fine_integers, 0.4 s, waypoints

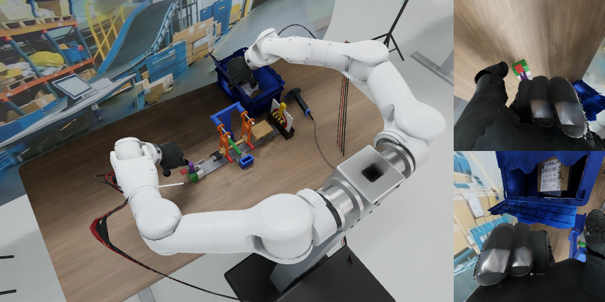R 606 -138 244, 0 -35 -94, -70 -67 25, 68, tips -40 -101 194, -33 -191 195, -19 -128 102, 4 -122 105, 16 -120 95. L 480 278 146, -2 9 -100, 24 -97 -9, 42, tips -25 108 196, -25 165 199, -21 118 118, -1 114 120, 10 115 110. Camera -109 453 1187, 43 -31 -85, -58 -81 0
60612,-13766,24379,25987,-10586,1903,6791,-3959,-10148,19390,-3264,-19062,19492,-1885,-12757,10214,413,-12151,10488,1628,-12013,9482,48045,27821,14602,-30265,-3634,193,4164,-2512,10784,19554,-2483,16475,19921,-2072,11832,11846,-149,11372,12000,976,11491,11014

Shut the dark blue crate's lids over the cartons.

63626,-15345,22651,25877,-10560,1908,6971,-3899,-10180,19391,-3169,-18971,19500,-1887,-12757,10213,409,-12151,10483,1627,-12013,9480,48064,27729,14578,-30358,-3656,197,4428,-2382,10878,19531,-2450,16430,19908,-2072,11832,11846,-144,11369,12009,983,11487,11025
